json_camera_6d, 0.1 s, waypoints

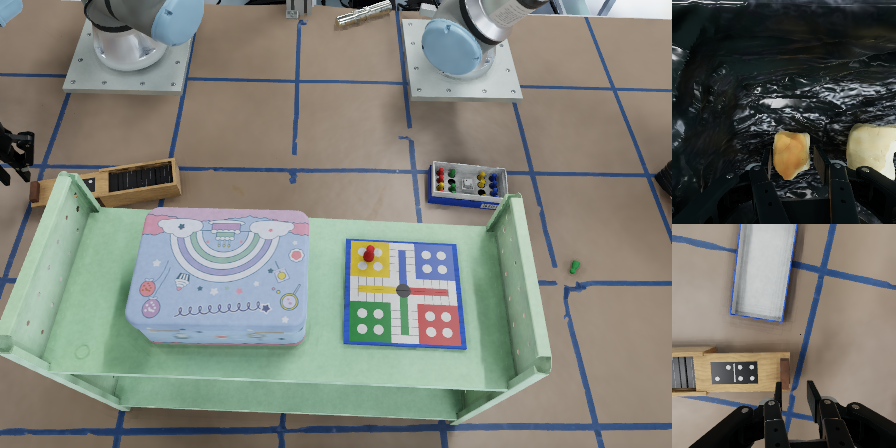R -546 -82 843, -4 49 87, -97 18 -14, 30. L 789 -34 950, -6 49 87, 10 87 -48, 49. Camera 807, 5 -49 -87
{"right": {"position": [-0.546, -0.082, 0.843], "rotation": [0.226, 0.853, -0.470, -0.973, 0.178, -0.145], "gripper": 0.030}, "left": {"position": [0.789, -0.034, 0.950], "rotation": [0.993, -0.063, 0.100, 0.104, 0.871, -0.480], "gripper": 0.049}}

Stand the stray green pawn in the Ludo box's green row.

{"right": {"position": [-0.545, -0.082, 0.843], "rotation": [0.225, 0.851, -0.474, -0.973, 0.176, -0.147], "gripper": 0.029}, "left": {"position": [0.794, -0.066, 0.892], "rotation": [0.993, -0.065, 0.094, 0.103, 0.870, -0.482], "gripper": 0.049}}
